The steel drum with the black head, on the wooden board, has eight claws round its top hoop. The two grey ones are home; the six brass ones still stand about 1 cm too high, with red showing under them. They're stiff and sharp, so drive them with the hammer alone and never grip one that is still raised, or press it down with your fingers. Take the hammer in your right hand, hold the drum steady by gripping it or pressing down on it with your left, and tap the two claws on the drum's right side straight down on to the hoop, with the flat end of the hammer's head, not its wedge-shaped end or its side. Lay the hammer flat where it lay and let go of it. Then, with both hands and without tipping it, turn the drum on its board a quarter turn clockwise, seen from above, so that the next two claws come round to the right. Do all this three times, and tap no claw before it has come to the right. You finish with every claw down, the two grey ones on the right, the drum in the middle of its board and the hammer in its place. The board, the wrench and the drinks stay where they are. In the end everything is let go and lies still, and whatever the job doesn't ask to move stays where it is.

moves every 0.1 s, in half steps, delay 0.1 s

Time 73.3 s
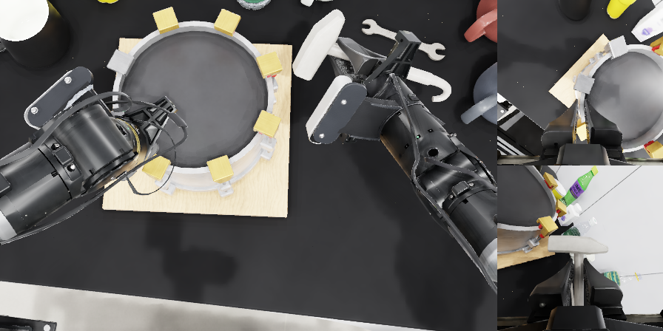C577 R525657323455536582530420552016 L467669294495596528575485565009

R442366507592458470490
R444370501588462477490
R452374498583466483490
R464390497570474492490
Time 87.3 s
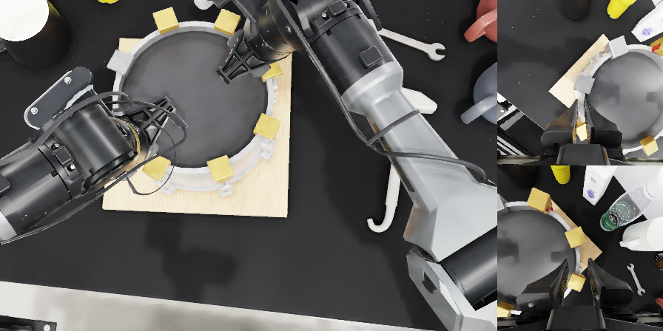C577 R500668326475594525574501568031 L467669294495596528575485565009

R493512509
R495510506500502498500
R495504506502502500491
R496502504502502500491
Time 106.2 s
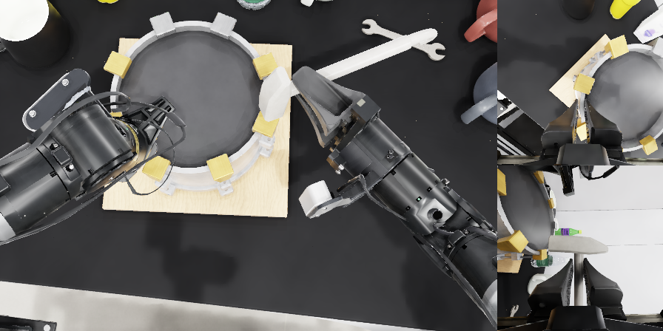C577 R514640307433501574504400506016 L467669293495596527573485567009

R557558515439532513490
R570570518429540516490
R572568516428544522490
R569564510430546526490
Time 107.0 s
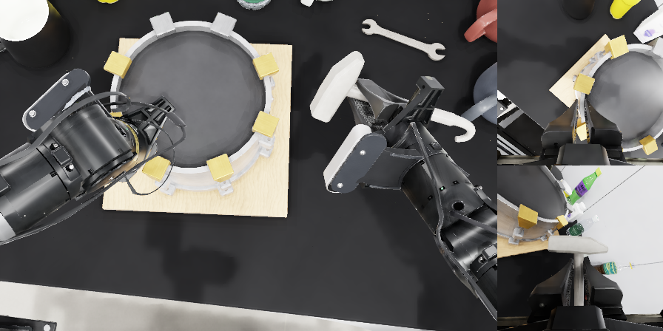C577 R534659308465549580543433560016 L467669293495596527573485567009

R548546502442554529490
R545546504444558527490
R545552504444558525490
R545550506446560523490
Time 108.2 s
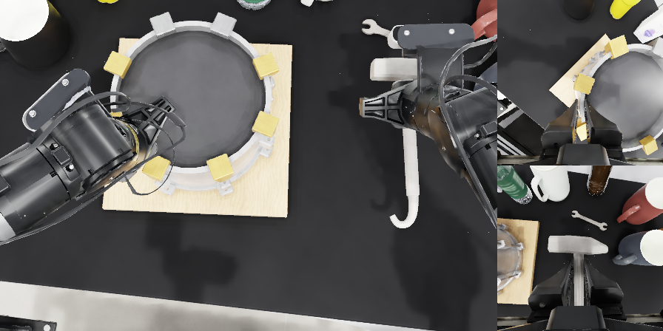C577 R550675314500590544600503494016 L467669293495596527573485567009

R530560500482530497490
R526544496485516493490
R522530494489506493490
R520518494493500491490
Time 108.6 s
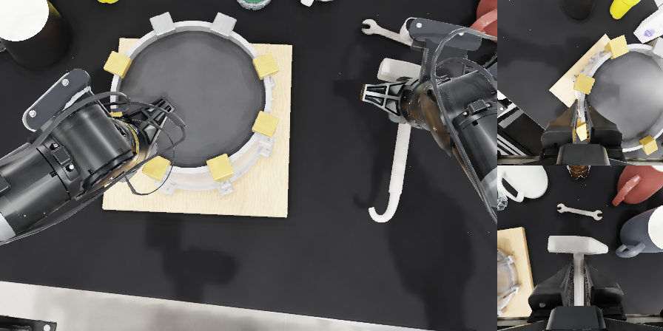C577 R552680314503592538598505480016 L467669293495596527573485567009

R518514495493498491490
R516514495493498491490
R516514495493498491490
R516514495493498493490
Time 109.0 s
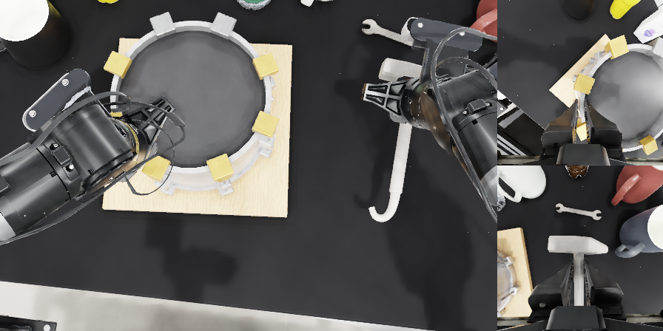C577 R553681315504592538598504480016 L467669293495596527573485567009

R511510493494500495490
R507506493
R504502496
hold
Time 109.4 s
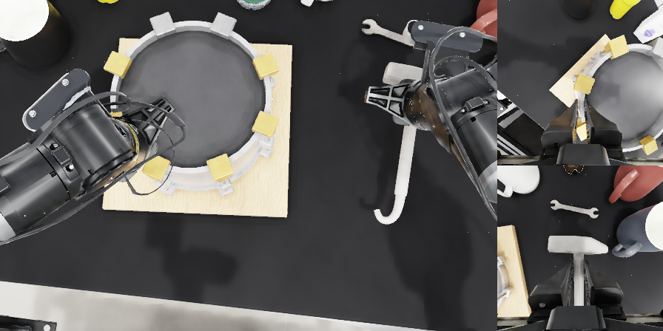C577 R554682314506593535598501480016 L467669293495596527573485567009

hold
hold
R500524502
R500548502502500500490
R500568502
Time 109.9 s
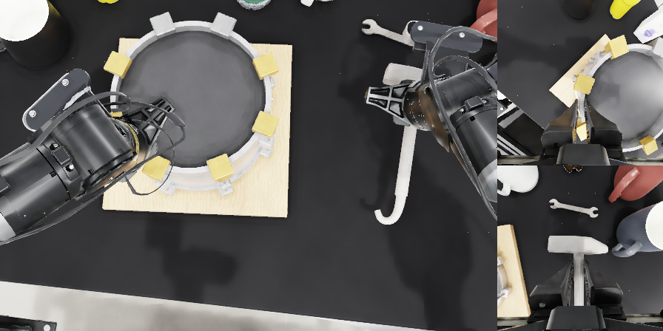C577 R554684314507593536598500480016 L467669293495596527573485567009

R500580500
R500570498
R500558498
R500542498
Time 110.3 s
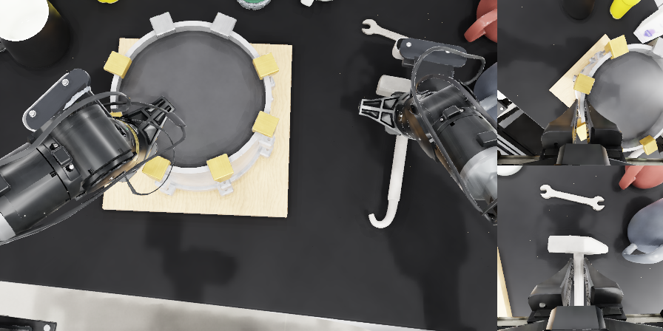C577 R554695314507593535598500480016 L467669293495596527573485567009

R500534496
R498528496
R500524494
R500518494
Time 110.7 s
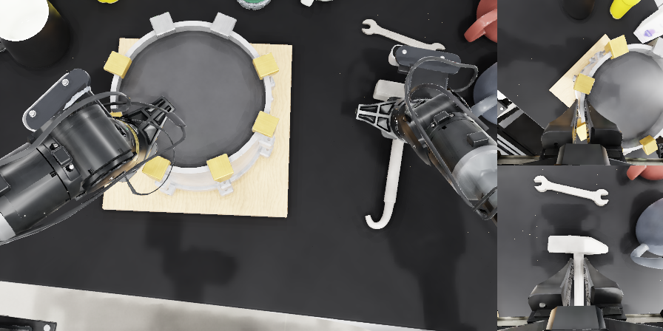C577 R554699314507593536598500480016 L467669293495596527573485567009

R499512492
R499508492500500500517
R499508492500500500517
R499508492500500500513
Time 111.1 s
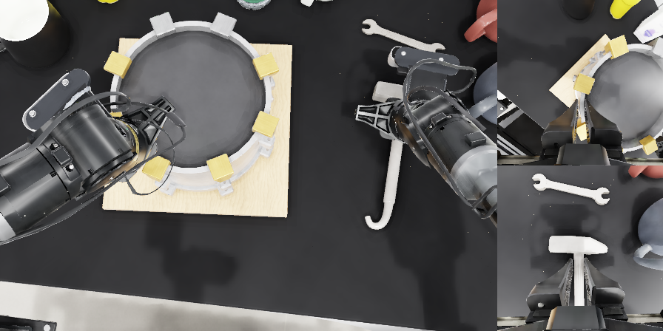C577 R554699315507592538598500481030 L467669293495596527573485567009

R499512488
R499514486
R501514484
R501492488
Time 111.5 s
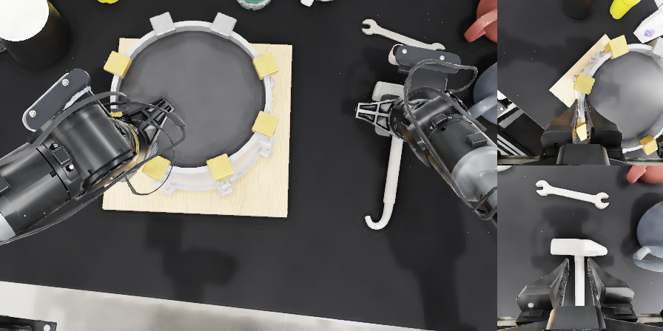C577 R554699315507592538598501480031 L467669293495596527573485567009

R502466494
R486418501498492500500
R471380508500484500500
R425366516500462502500
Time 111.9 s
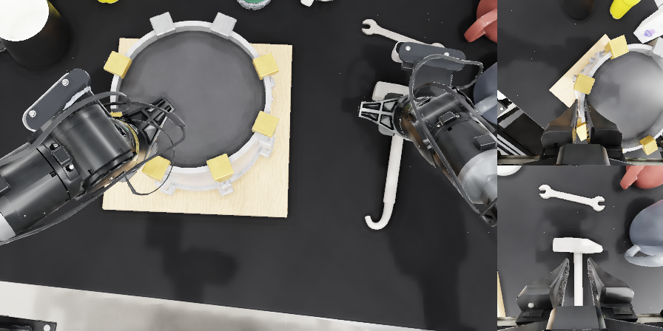C577 R554690315507592538599500483031 L467669293495596527573485567009

R387372517498442502500
R359384518496428504500
R349390514495422506500
R345404515495416506500
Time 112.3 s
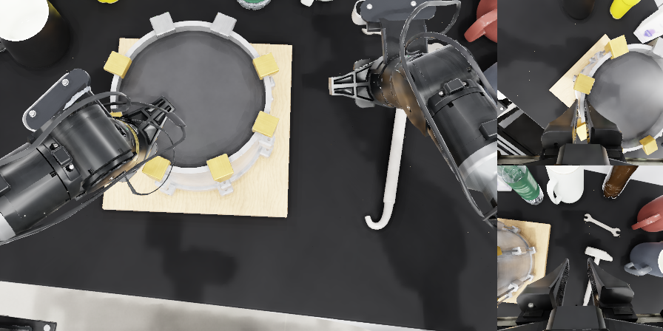C577 R534668320491591540598502517031 L467669293495596527573485567009

R343414517494412504500
R347450521500418498500
R355484522505424494500
R393522517501448492500
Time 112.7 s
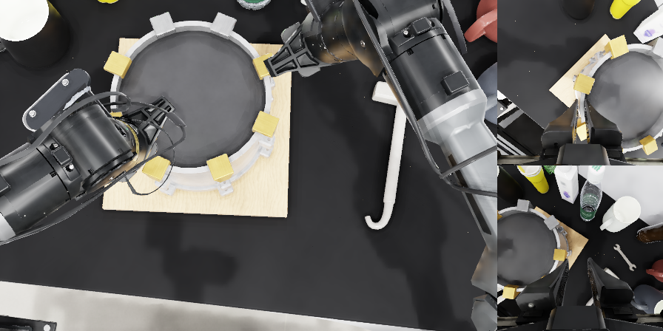C577 R510656325474591533581502559031 L467669293495596527573485567009

R429542512497468492500
R462534505496486494500
R482518501496492498500
R490504499
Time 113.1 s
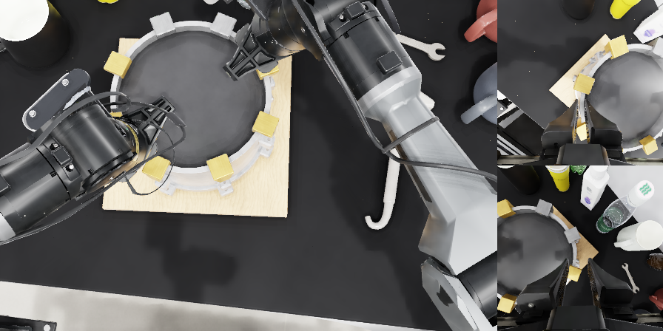C577 R502662327473592529573500568031 L467669293495596527573485567009

R492500497
R494500497
R494502497
R494502497
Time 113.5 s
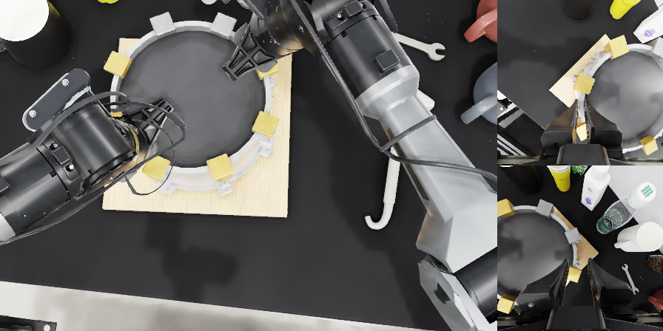C577 R502662327473592529572499569031 L467669293495596527573485567009

R496502496
R498502498
hold
hold
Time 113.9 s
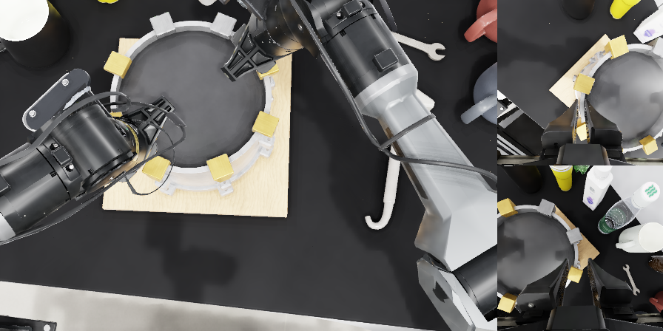C577 R501662326472592528572500570031 L467669293495596527573485567009

hold
R492512503500500498500
R487524507498502496500
R485532509
R489532509496502496500
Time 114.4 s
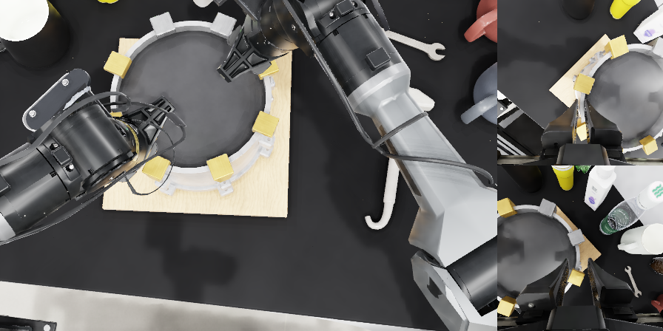C577 R499665327473593526571501570031 L467669293495596527573485567009

R495524508
R497518510
R499514508500502498500
R499510508
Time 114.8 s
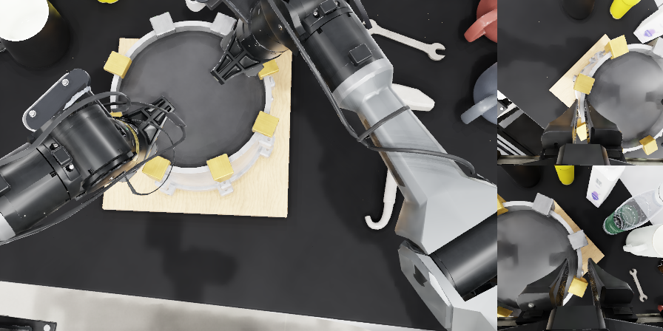C577 R498669327474593524571502570031 L467669293495596527573485567009

R498506506500502498491
R500502506502502498491
R500500504502502498495
hold
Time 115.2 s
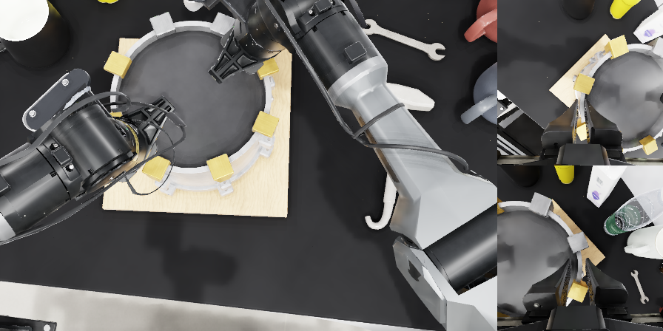C577 R497670328474594524571502570023 L467669293495596527573485567009

R504500502
R504500504
R504500502500502500478
R504500502500502500478
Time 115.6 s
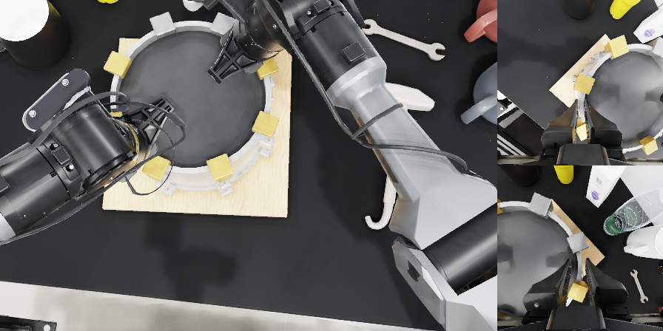C577 R497670328475594525572501570010 L467669293495596527573485567009

R502500502500502500491
R500500500500502500493
R500500500500502500493
R500500500500502500493
R502494498 L498494502502502498492
R504488498500506502493 L498488504504504498492
R507488493500512502493 L495490506504512502492
R511490489498520500493 L493490511504518504492
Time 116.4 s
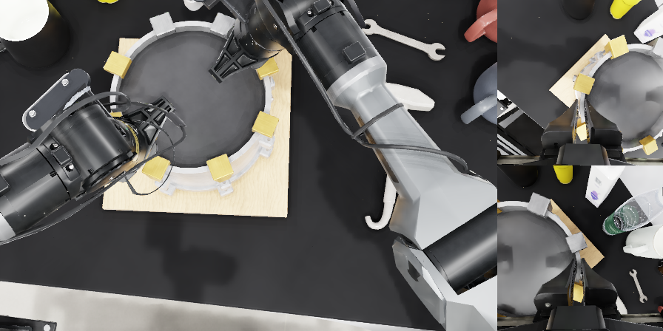C577 R498670328475594525572501569008 L466669293495596527573485567009

R517490483496528500493 L487490517505526508492
R520490480496534500493 L486490523505532512492
R524490476496542498493 L484490529505538514492
R528490474498546498493 L483488536505542514493
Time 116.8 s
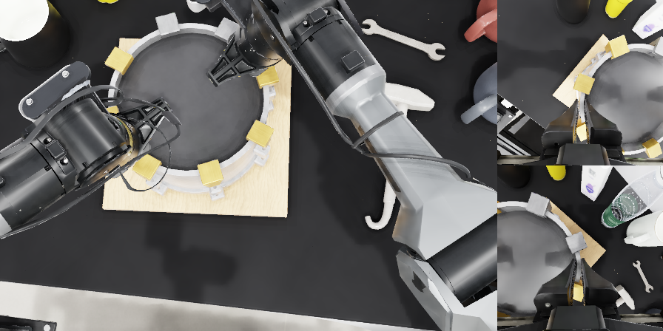C577 R499670325480595525581502558008 L463669294494596526582490557008

R528490474498548498493 L485488541505544514493
R530488473498548500493 L490488545505544512493
R528488474500548500493 L496488548505546510493
R528488472500548500493 L500486548503546508494
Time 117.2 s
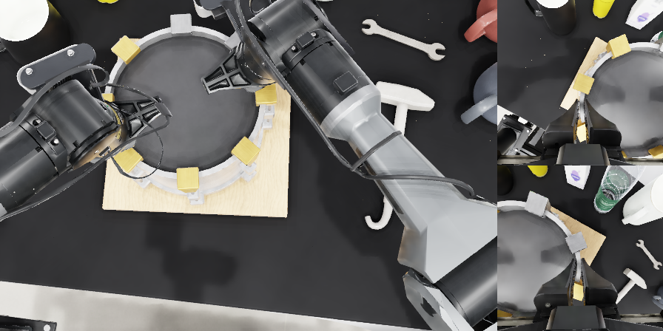C577 R501670320487595527593502537008 L459669299492596526593498536007

R526488470502548502493 L502486550502544504494
R524488470502546502493 L506486548502544502494
R521488468502548502493 L508488546502544500494
R515486467504546504493 L505488542502542500494
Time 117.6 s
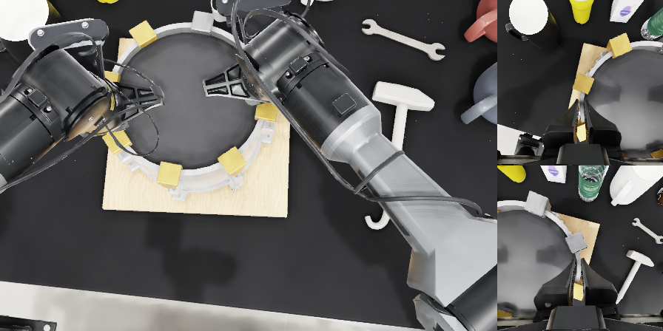C577 R504670315494595530599502514008 L458669305495596526599501513007

R511486463504546506493 L507488542504544500494
R507486461504546506493 L507488542504544500494
R503486462505546508493 L509488541506544500494
R501486462505544510493 L511488541506544500494
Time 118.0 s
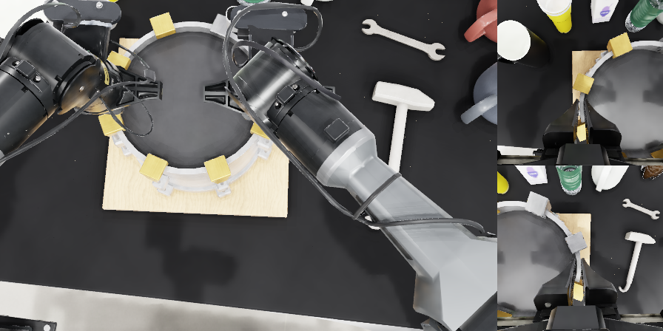C577 R505670310501595532600503490008 L458669311501597526599501489007

R497486464507544513493 L513488539506544498494
R493486464507544515493 L513488541506546498494
R487484465505544518493 L513488541506546500494
R485484465504544520493 L516488543508546499494
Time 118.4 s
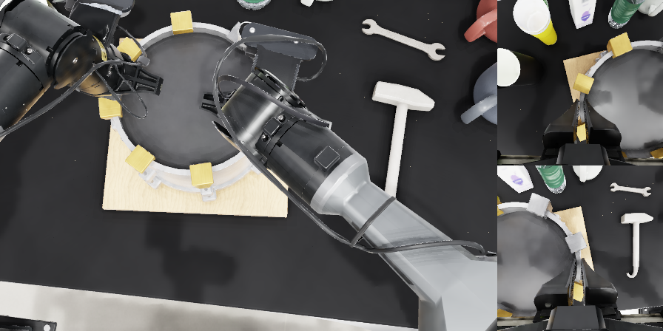C577 R505670305505594534595506469008 L460669315508597525594500467007

R481484467504544524493 L519488541508548497494
R477484466502544526493 L519488541508548497494
R473484468500546528493 L521488540508548497494
R471484470498546530493 L523488538508548497494
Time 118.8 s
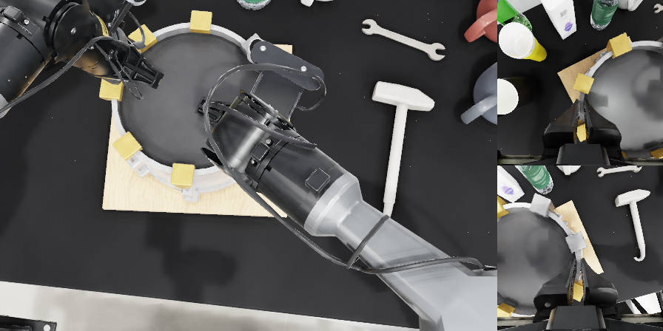C577 R503670300506594533586512450008 L462669321514596523584500446007

R472484472496544530493 L525488534508546497494
R472484474496544530493 L527488530508546497494
R474484478496538528493 L524490524508540495494
R476484480496534526492 L524490520508534495494
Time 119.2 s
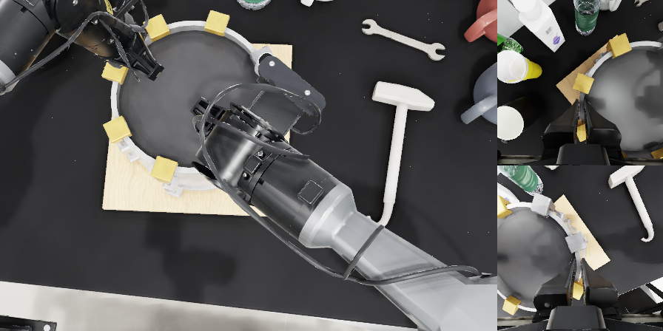C577 R500669296504595531574518435009 L464669325519596520571500430007

R479488486496526522492 L519494516508526495494
R481492490495520518492 L517498513506522496494
R485492493497516516492 L513498511506516496494
R488492495499512514492 L511498509506512498494
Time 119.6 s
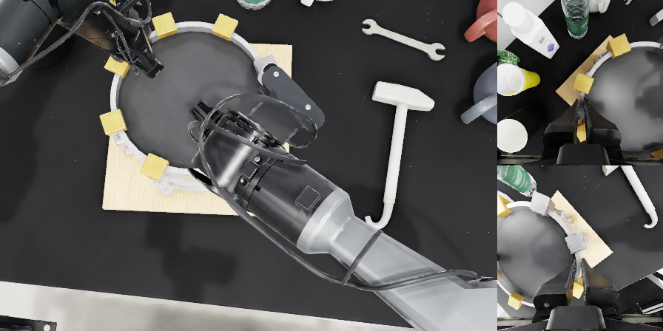C577 R498669295502595530568521429009 L465669326522596519566500425007

R488492497499510512492 L511498509506510498494
R490492497499510512492 L511498509506510498494
R490492499499510512523 L509498507506510498525
R490492497499510512523 L509498509506510498525
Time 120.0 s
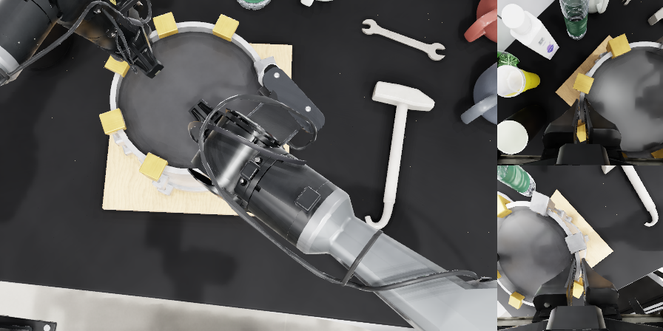C577 R498669294501596530565522427014 L466669327522596519564500423013

R492492499501504508517 L509498507504506498518
R502496502 L504502502
R504500504500494496500 L502506498
R506502502500494496500 L502508496
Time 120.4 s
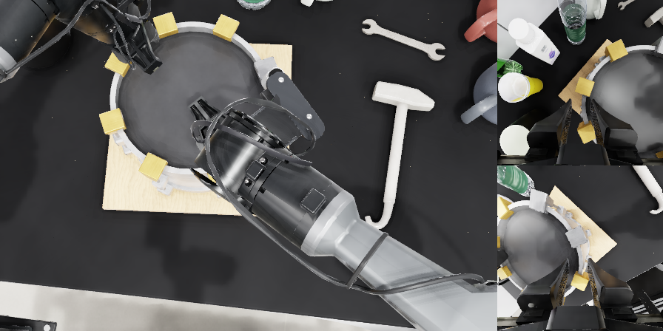C577 R496668294497596529561525425030 L466668328524595521562502422031

R506502502 L502508496
R504490498502498500500 L498496494500500498500
R503478494504498502500 L493484493502500498500
R507452485509496507500 L485456485508498495500
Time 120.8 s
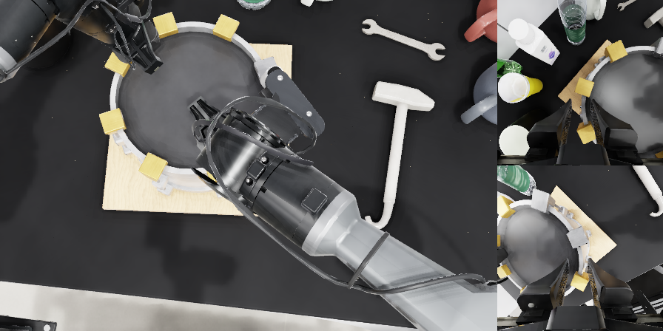C577 R496667294496595530562526426030 L466668328525595521562501422031

R510434477511496511500 L474430482514498495500
R545422460511494511510 L443412463517496493510
R576422446509490509510 L417410445519496492510
R601438435509490507525 L398426428518496497525
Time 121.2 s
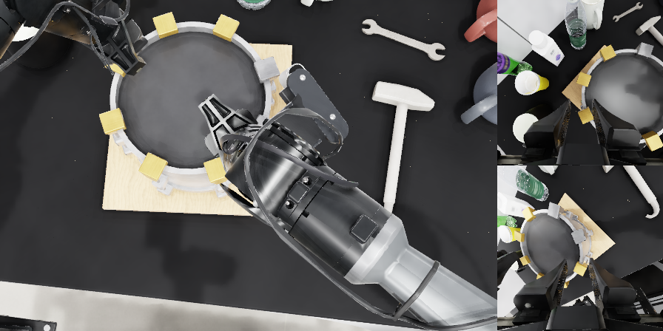C577 R501654290487592537561537430040 L459656323528591529564505423040

R611456435506494505521 L393442425516496499521
R592470446506500505530 L413458439514498501530
R569476460507502507521 L434468453512498501521
R536488477502502504511 L463482471506500502510
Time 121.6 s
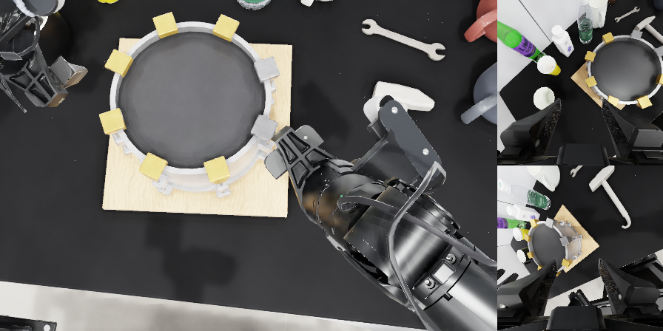C577 R517645280482589542560544433079 L444647313528588538566512426079

R517500489 L483492483
R505508494 L495500490
R503510494 L497502490
R504510496 L497502490
